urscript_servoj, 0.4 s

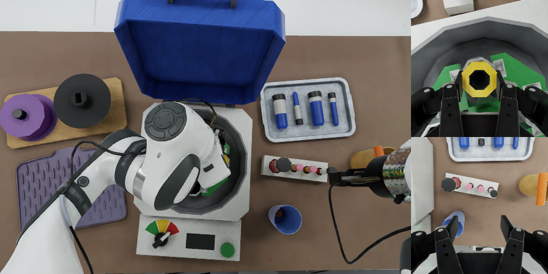R joints 55 -25 -38 -122 -16 101 21, 448 -319 272, 0 0 -100, 7 -100 0, 67. L joints -29 18 -13 -101 -17 123 78, 491 -44 132, -12 -31 -94, -95 30 2, 43. Camera 444 9 851, 16 -2 -99, 0 -100 2
servoj([0.9635, -0.4347, -0.6572, -2.1260, -0.2737, 1.7650, 0.3588]) # right
rq_move(61) # right
servoj([-0.4999, 0.3070, -0.2344, -1.7606, -0.2992, 2.1503, 1.3643]) # left
rq_move(130) # left

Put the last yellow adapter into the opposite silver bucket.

rq_move(62) # right
servoj([-0.4921, 0.3094, -0.2421, -1.7607, -0.3117, 2.1528, 1.3724]) # left
rq_move(247) # left
